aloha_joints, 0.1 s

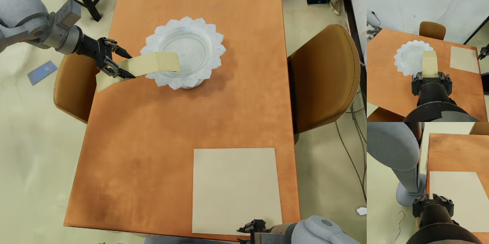R joints 37 -7 -132 130 5 -11 -33, 117 -207 33, -2 50 -87, 100 5 0, 19. L joints -56 -54 114 -84 -83 22 43, 562 114 275, 14 -48 -87, -96 -28 1, 69. Camera 159 -186 849, 36 20 -91, 8 -98 -18
[-0.979, -0.934, 1.984, -1.464, -1.440, 0.381, 0.758, 0.68, 0.652, -0.126, -2.299, 2.261, 0.090, -0.184, -0.571, 0.18]

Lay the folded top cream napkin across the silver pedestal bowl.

[-0.920, -1.014, 1.951, -1.355, -1.487, 0.409, 0.745, 0.66, 0.652, -0.126, -2.299, 2.261, 0.090, -0.184, -0.571, 0.20]
